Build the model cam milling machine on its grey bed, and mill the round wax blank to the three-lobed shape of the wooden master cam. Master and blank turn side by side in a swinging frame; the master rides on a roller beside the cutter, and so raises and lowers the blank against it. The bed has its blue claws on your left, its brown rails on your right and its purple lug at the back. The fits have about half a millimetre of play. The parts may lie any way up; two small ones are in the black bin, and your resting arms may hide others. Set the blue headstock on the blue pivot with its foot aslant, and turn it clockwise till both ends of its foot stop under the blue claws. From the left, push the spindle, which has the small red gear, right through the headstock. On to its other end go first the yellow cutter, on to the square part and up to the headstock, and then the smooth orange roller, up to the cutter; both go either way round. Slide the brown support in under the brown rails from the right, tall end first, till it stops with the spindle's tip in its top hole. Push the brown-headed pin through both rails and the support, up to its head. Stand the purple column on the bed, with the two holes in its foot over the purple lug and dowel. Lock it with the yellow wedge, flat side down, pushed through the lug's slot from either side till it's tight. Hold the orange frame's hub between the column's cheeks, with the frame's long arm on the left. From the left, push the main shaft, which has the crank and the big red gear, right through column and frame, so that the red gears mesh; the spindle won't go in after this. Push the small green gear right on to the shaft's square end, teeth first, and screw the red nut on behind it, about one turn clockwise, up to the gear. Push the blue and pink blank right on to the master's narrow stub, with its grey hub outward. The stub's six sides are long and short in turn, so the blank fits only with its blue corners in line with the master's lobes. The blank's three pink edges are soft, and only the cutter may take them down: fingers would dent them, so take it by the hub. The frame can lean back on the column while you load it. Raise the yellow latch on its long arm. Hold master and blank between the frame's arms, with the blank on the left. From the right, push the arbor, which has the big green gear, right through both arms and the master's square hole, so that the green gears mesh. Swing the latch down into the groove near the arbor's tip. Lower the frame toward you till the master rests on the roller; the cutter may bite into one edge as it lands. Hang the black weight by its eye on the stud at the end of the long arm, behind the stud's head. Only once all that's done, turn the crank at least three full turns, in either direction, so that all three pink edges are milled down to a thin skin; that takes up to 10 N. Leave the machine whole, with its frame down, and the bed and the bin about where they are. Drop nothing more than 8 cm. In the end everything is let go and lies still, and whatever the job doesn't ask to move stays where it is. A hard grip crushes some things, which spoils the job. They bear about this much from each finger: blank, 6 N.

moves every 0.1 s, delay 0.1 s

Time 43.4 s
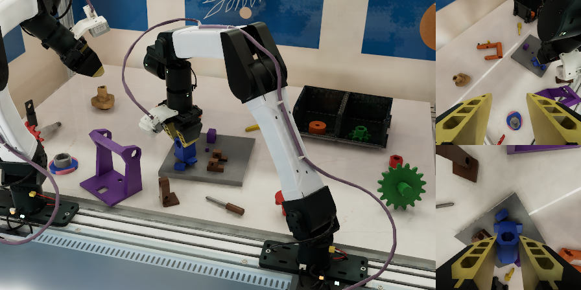C531 R477674533500600499431501572030 L430634553560574531546500411050

R500500502
hold
hold
hold
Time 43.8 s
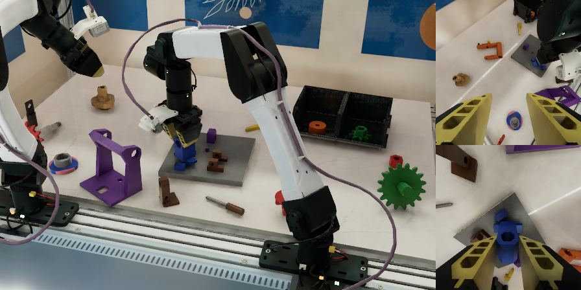C531 R477674533500600499431501572030 L430634553560574531546500411050

hold
hold
R501500501500500501490
R501501501
hold
R499500500
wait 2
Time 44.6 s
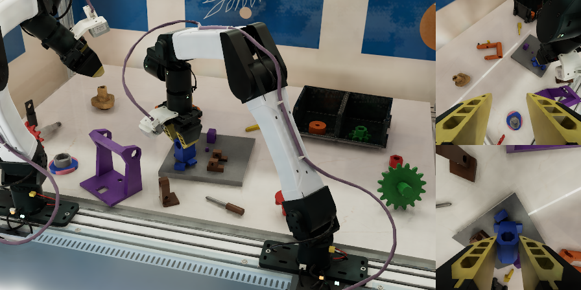C531 R477675533500600499430501572030 L430634553560574531546500411050

R499500500
hold
hold
R500500500
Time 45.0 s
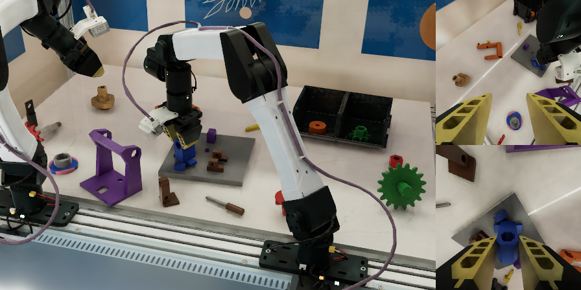C531 R477675534500600499430500572030 L430634553560574531546500411050

R500501500
hold
R500503500
R500504500
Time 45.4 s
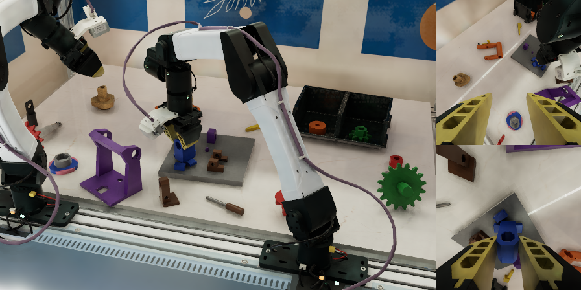C531 R477675534499600500430500572030 L430634553560574531546500411050

R500504500
R499503500
hold
R500502500
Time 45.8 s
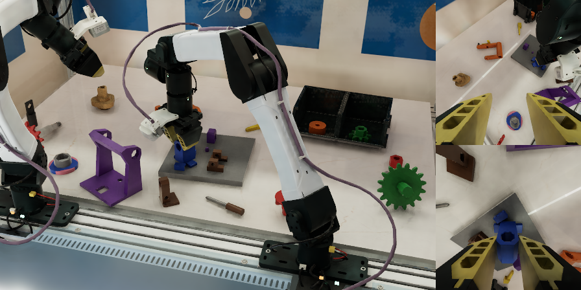C531 R477676533499600500430500572030 L430634553560574531546500411050

R500503499499500500490
R500503499
R500503499
R500503499
R500503499
R500503499
R500503499
R500503499
R500503499
R500503499
R500503499
R500503499
R500503499
R500503500
R500503500
R500503499
R500503499
R500503500
R500502500
R500502499
R500502500
R500502500
R500502500
R500500500
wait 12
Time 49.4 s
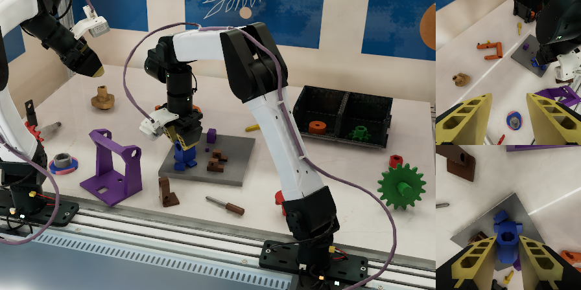C531 R477676533499600499430500571030 L430634553560574531546500411050

hold
R500496501500504501490
R500492503499507502490
R500492503500509502490
R499493503500511501490
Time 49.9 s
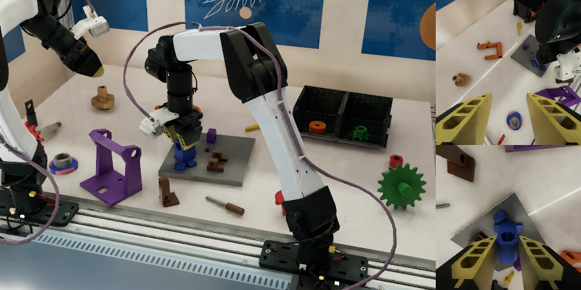C531 R477676534499600498431501573030 L430634553560574531546500411050

R499494503501512501490
R499495503501512501490
R499495503501513501490
R499495503502513501490
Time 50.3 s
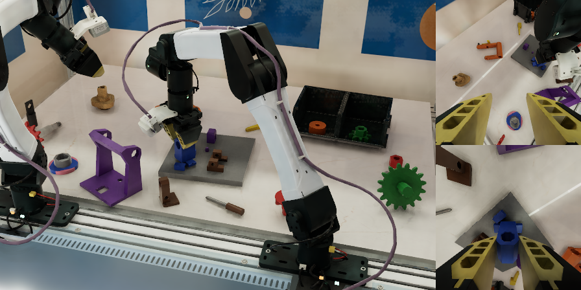C531 R477675534498600497439501579030 L430634553560574531546500411050

R500496503502514500490
R500496503501515500490
R500496503501516500490
R500496503502516500490
